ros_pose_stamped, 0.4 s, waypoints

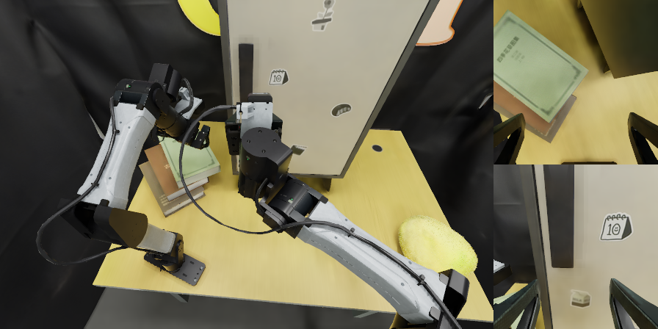R 261 154 466, 91 41 5, 41 -91 2, 64. L 269 352 310, 47 -1 -88, 0 -100 1, 98. Camera -111 1 781, 58 26 -77, 41 -91 0
right_pose: {position: {x: 0.2613, y: 0.1542, z: 0.4661}, orientation: {x: -0.671, y: -0.153, z: -0.711, w: 0.146}}
right_gripper: {position: 0.0638}
left_pose: {position: {x: 0.2687, y: 0.3523, z: 0.3101}, orientation: {x: 0.970, y: 0.001, z: 0.241, w: 0.004}}
left_gripper: {position: 0.0982}

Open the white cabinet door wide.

right_pose: {position: {x: 0.2879, y: 0.1801, z: 0.4970}, orientation: {x: -0.641, y: -0.134, z: -0.738, w: 0.161}}
right_gripper: {position: 0.0637}
